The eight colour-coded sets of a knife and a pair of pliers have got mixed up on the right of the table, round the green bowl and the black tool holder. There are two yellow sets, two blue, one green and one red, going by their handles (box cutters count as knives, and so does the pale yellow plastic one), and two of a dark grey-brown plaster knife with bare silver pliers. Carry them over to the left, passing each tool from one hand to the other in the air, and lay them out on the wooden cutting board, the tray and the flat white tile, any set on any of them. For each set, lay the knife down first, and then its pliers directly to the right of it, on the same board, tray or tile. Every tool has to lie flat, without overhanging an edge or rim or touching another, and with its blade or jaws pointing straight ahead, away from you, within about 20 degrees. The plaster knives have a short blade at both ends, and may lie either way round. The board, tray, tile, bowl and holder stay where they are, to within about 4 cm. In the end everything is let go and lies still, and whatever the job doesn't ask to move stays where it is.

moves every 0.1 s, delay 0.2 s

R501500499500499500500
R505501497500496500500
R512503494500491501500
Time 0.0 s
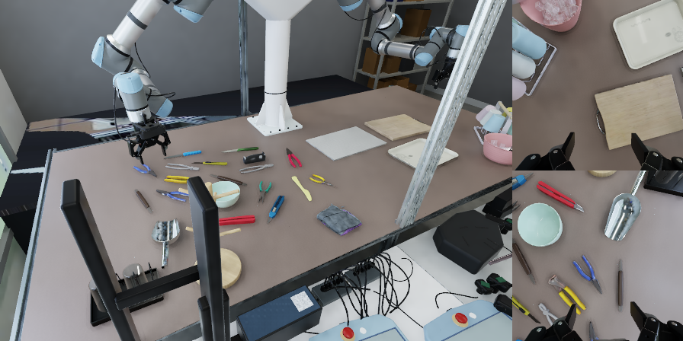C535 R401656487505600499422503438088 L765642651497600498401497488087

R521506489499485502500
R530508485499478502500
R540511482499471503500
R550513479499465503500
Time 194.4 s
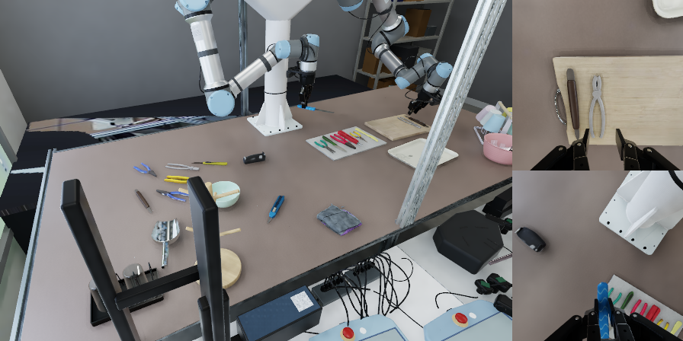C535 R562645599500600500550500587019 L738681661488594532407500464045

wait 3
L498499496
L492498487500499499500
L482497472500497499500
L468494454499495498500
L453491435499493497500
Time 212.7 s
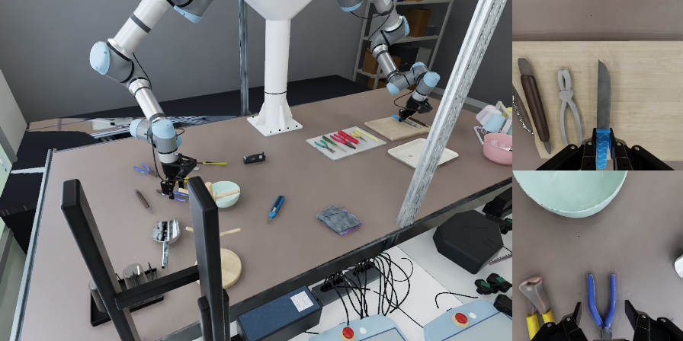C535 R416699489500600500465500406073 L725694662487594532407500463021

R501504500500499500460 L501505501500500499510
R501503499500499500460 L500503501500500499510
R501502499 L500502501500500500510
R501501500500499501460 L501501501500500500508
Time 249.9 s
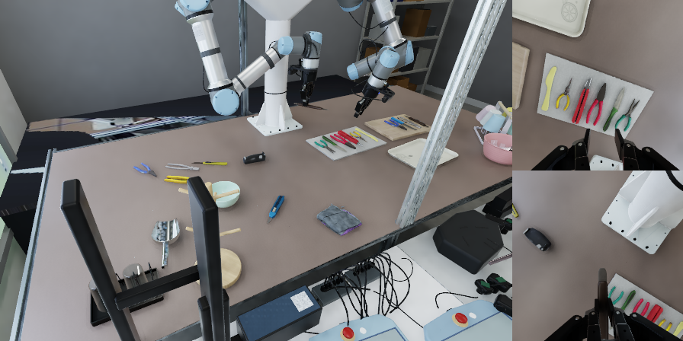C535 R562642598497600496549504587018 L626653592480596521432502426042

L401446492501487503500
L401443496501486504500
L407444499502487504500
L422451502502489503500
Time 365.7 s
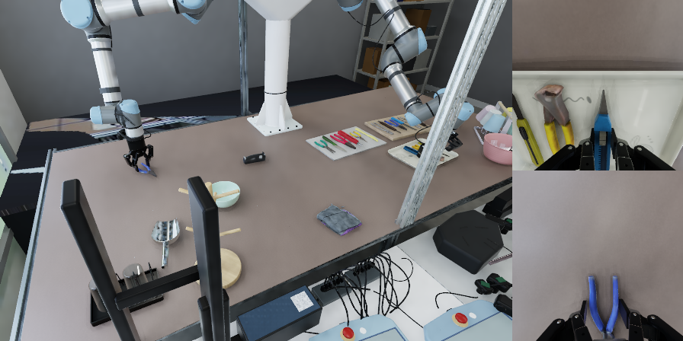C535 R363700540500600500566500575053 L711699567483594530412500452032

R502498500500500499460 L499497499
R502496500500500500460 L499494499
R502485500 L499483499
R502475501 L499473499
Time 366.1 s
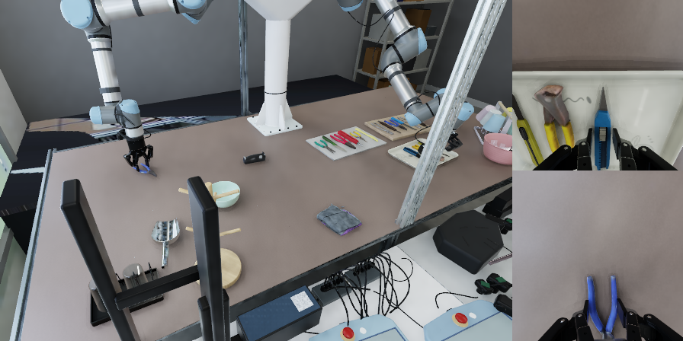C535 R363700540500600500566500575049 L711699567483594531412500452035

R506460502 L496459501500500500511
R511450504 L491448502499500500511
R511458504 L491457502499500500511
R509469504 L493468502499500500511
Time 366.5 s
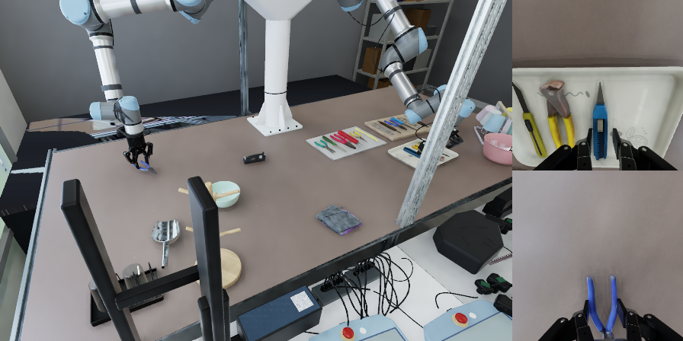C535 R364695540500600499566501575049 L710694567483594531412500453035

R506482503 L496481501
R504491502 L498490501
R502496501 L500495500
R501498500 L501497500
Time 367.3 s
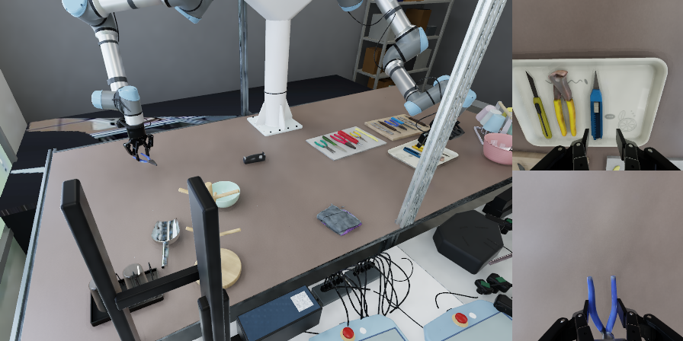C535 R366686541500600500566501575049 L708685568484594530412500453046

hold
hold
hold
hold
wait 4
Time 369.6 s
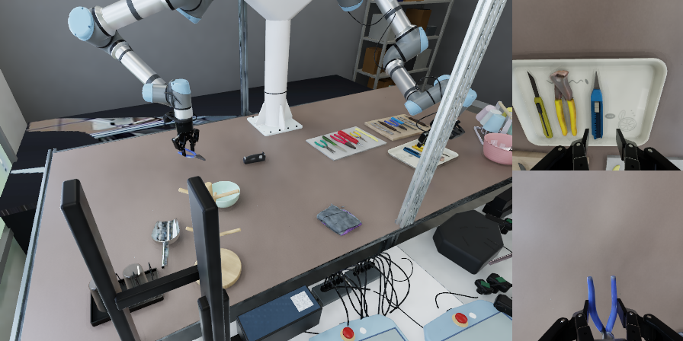C535 R424676539500600500562500578049 L708684568483594530412500453046

R546465512500498500490
R529476508
R516486505
R508492502
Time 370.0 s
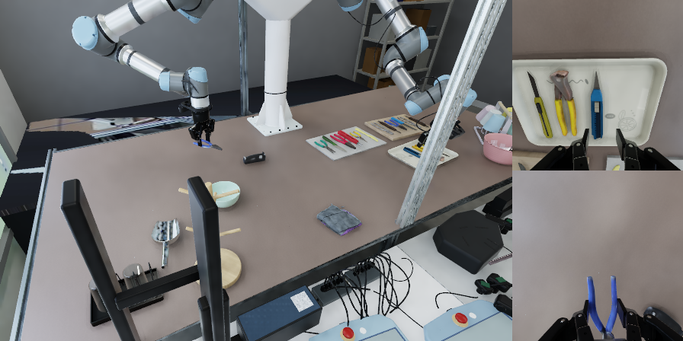C535 R441666542500600500561500579049 L708684568483594530412500453046

R504496501
R502498500
hold
hold
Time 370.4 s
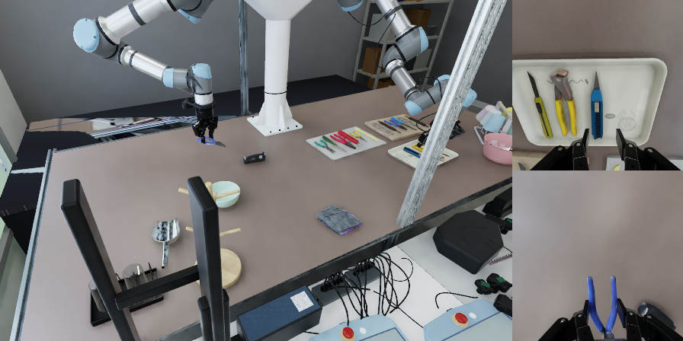C535 R444663543500600500560500580049 L708684568483594530412500453046

hold
R503500500
R511503499
R525507499
R541512500500499500490
R559516501
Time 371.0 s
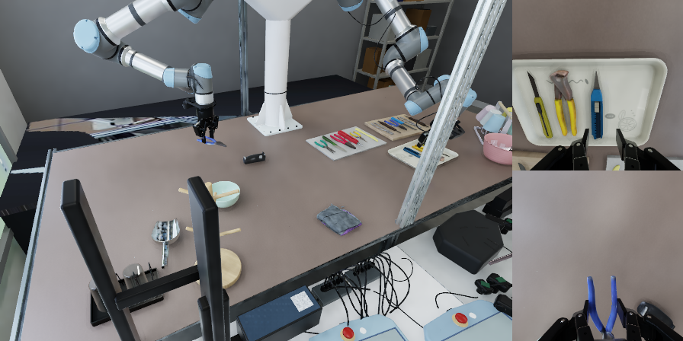C535 R445663543500600500560500580049 L708684568483594530412500453046

R578519505500497501490
R595519510500497501490
R611516517500496501490
R624511526500496501490
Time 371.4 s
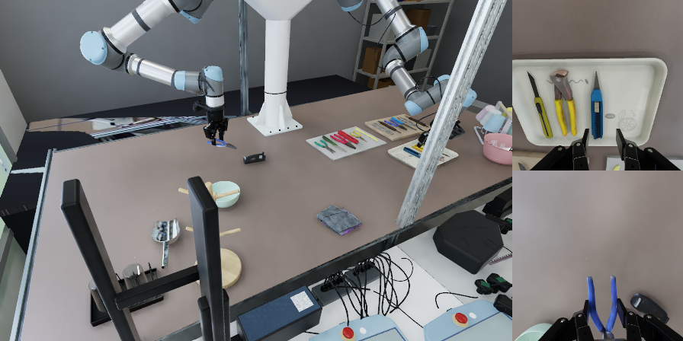C535 R458666543500600500559500581049 L708684568483594530412500453046

R598507524500497501490
R605501532500497501490
R611494541500497501490
R623485553500496500490
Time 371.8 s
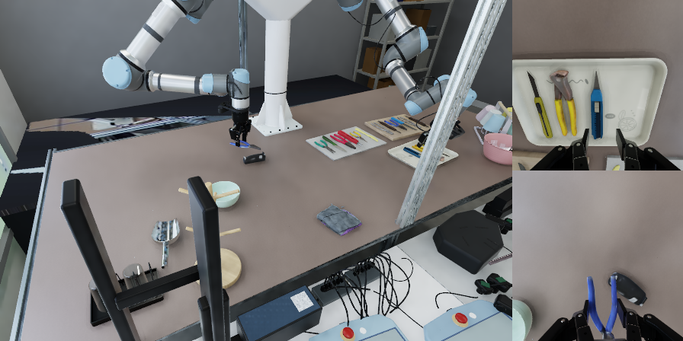C535 R485669547499600500557500582049 L708684568483594530412500453046

R599486545
R602477554500497500490
R602468562500497500490
R607458571500497500490
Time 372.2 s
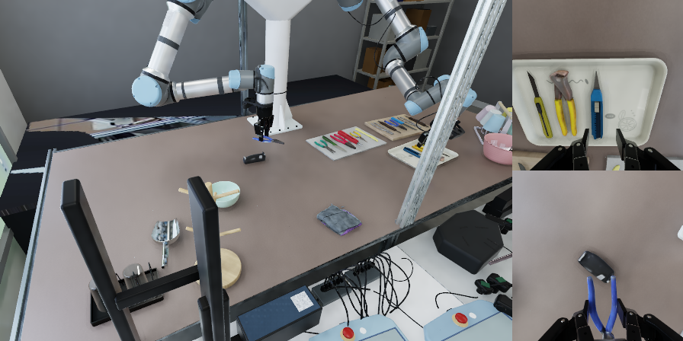C535 R512667557499600500554500584049 L708684568483594530412500453046

R584464558
R581457562
R576452564500497500490
R573446567
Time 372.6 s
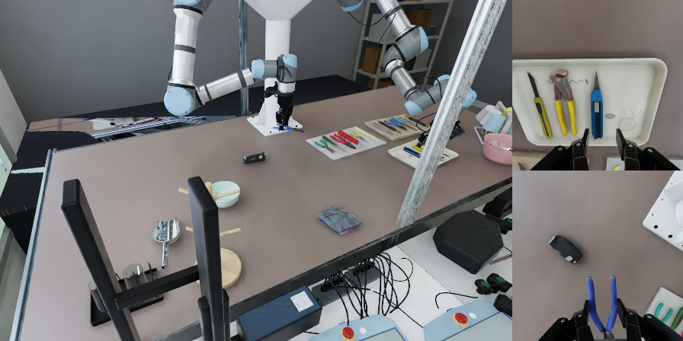C535 R536659571500600500552500585049 L708684568483594530412500453046

R568443567
R558445561500498500490
R546452551
R532463538
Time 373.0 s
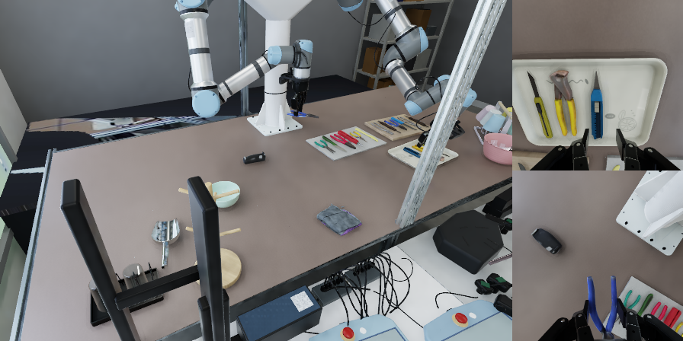C535 R553647586500600500551500586049 L708684568483594530412500453046

R520476525
R511487515
R506494508
R503498504
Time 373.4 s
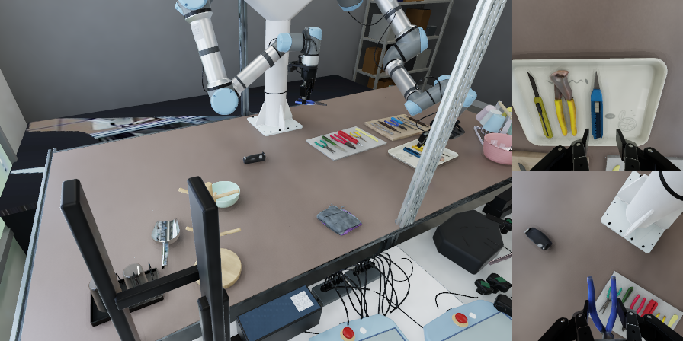C535 R563637596500600500550500587049 L708684568483594530412500453046

R501500502
hold
hold
hold
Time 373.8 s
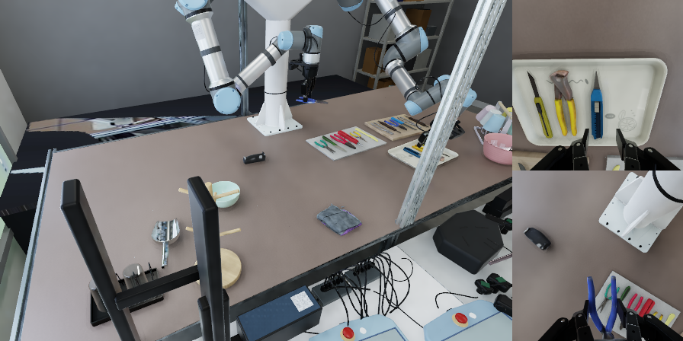C535 R564636597500600500550500587049 L708684568483594530412500452046

L496499498500499499500
L485497494
L468493489500497498500
L445487482500495498500
L422480478499493497500
L400473476499490497500
L381466477498488497500
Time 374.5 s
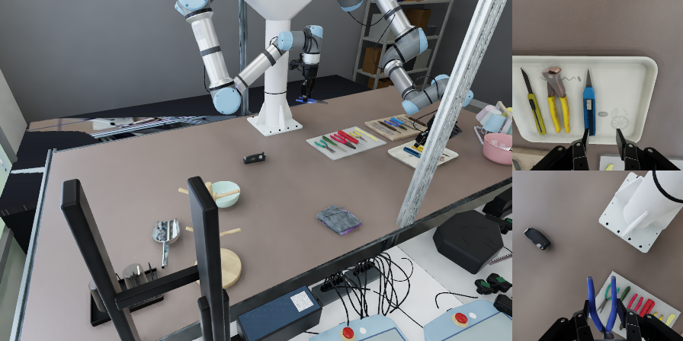C535 R563636598500600500550500587049 L702683566484594530413501450046

L403472483499490498500
L391466487498489498500
L380460494498488498500
L402466497499490499500
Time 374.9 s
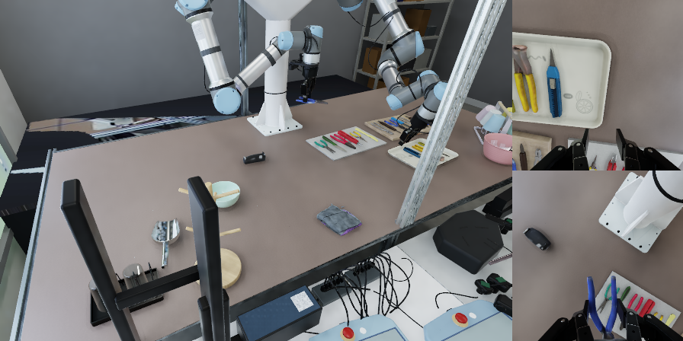C535 R563636598500600500550500587049 L677676560484595527418502443046

L387459503499489499500
L377451512499487499500
L401460511499489500500
L390452520499488500500
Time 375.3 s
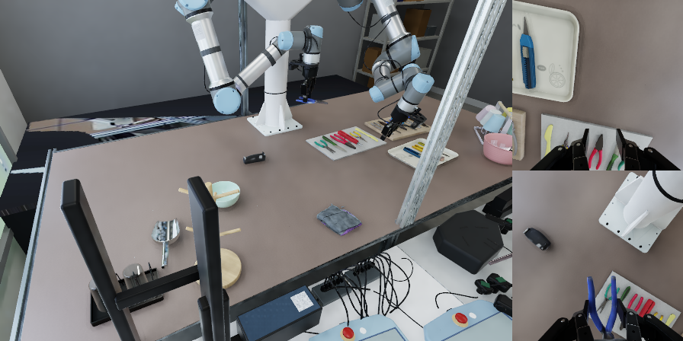C535 R563636598500600500550500587049 L651668560483595525424503436046

L385446529499486501500
L409455525499489501500
L403449534499487502500
L403445541500487502500
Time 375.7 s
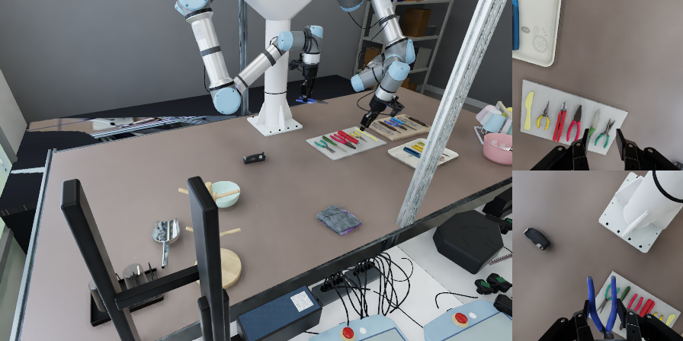C535 R564636598500600500550500587049 L625657564481596522431503428046

L400439549500486503500
L422451540500489503500
L428451543500489503500
L436454543501489503500
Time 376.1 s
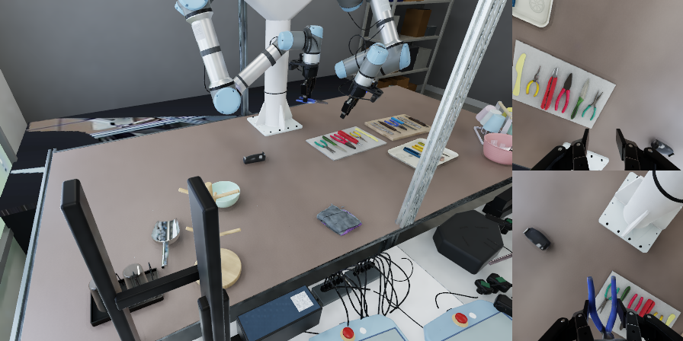C535 R564636598500600500550500587049 L602644573477595520439501421046

L442456543501489503500
L450460540501491503500
L463469531501493502500
L476479521501495502500
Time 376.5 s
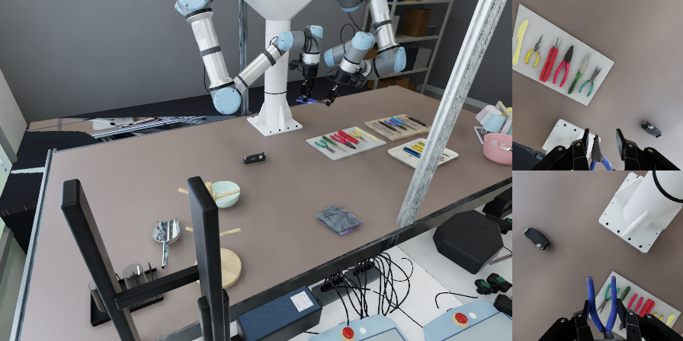C535 R564636598500600500550500587049 L586633583473595518446500416046

L486487513
L493493507
L496496504
L498498502
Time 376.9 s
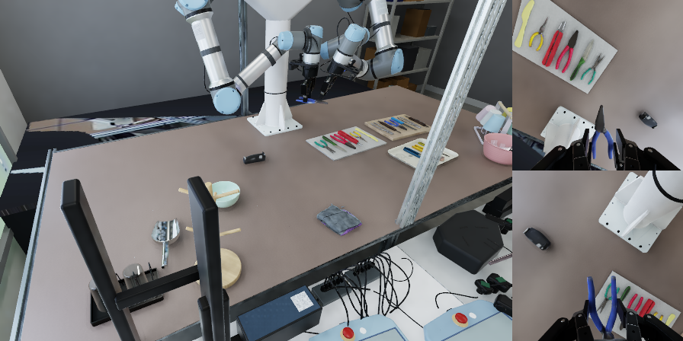C535 R564636597500600500550500587049 L579627589471594517451500413046

L499499501
hold
hold
hold
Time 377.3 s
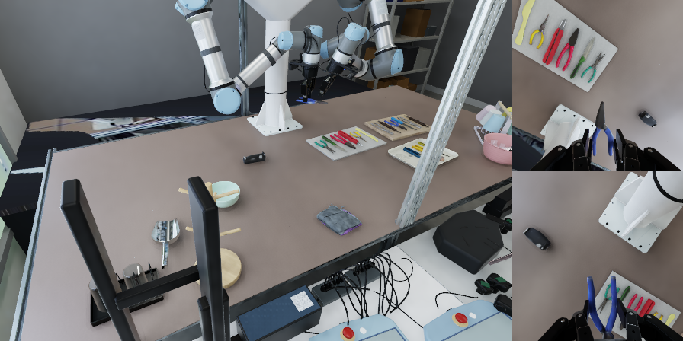C535 R564636597500600500550500587049 L579627590470594517451500413046

R501489498
R503477497
R505469496
R508464495
R508470496
R507476497
R505484498
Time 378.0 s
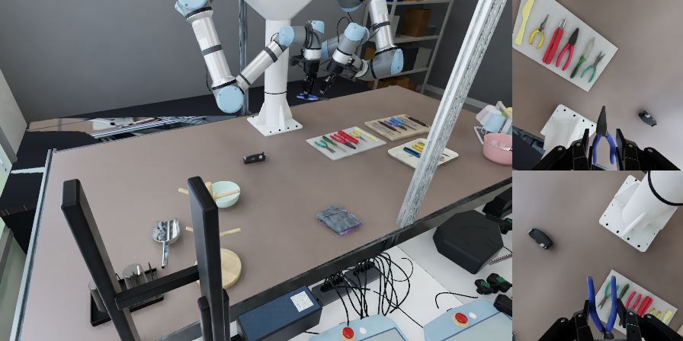C535 R564630596499600500550500587049 L579627590470594517451500413046

R503491499
R502495499
R501497500
hold
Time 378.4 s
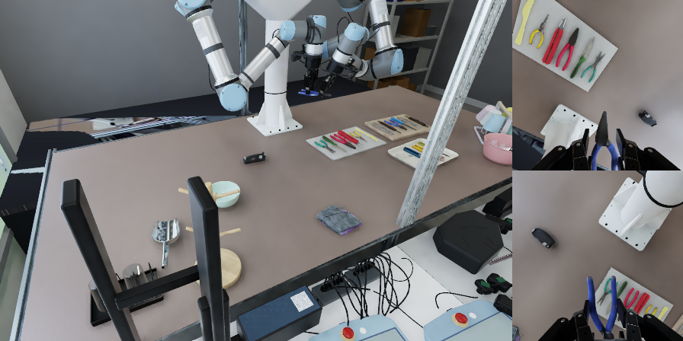C535 R566625596500600500550500587049 L579627590470594517451500413046

hold
hold
L500500500500500500460
L500500500500500500460
L500500500500500500460
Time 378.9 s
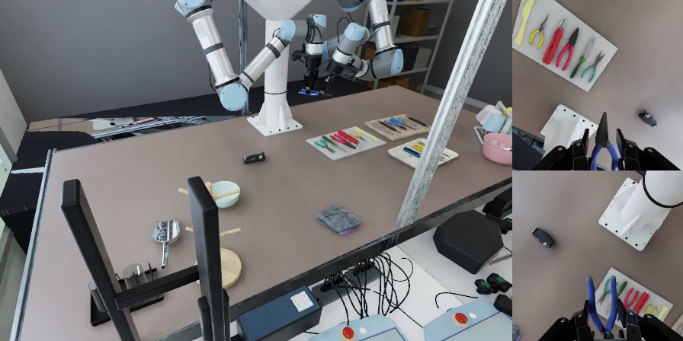C535 R566625596500600500550500587049 L579627590470594517451500413046

hold
L500500500500500500465
L499499500500500500479
L499499500500500500479
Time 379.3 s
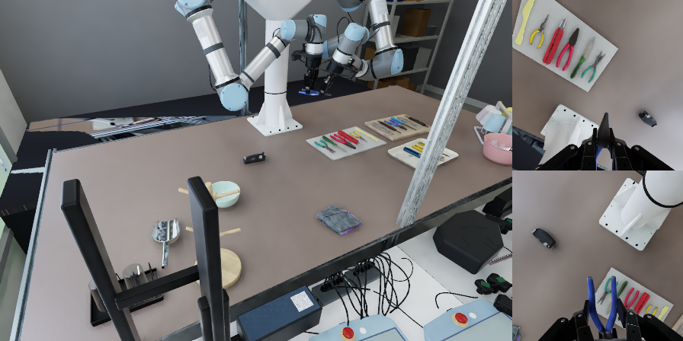C535 R566625596499600500550501587049 L579627590470594517451500413021

R501500501501499499517 L499499500500500500479
R501500501501499499517
R501500501501499499517
R501500500501500499517
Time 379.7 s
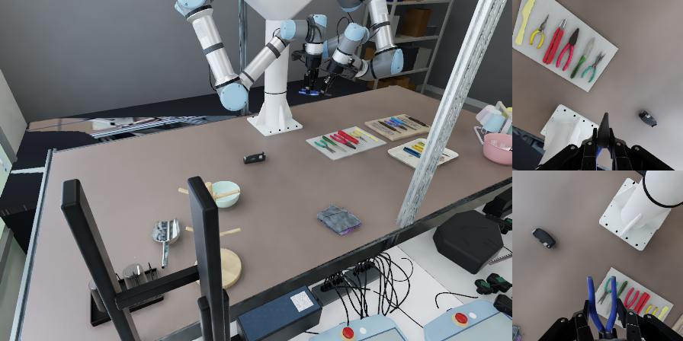C535 R566625596499600500550500587049 L579627590470594517451500413021

R499497500500500500512
R499493499
R499484499
R499474499
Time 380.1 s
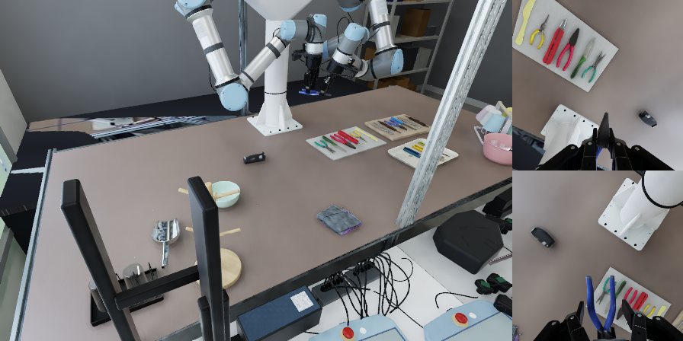C535 R566624596500600501549499587066 L579627590470594517451501413021

R499469499500500500522
R499466500500500500522
R499474500500500500522
R499482500500500500522
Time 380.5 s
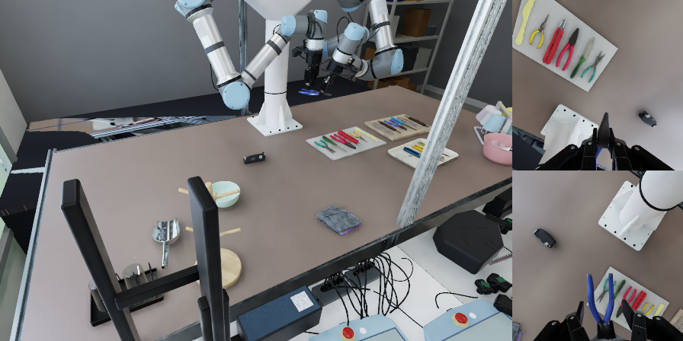C535 R566619596500600500549500587066 L578627590470594517451500413021

R499490500500500500506
R499495500
R500498499
hold
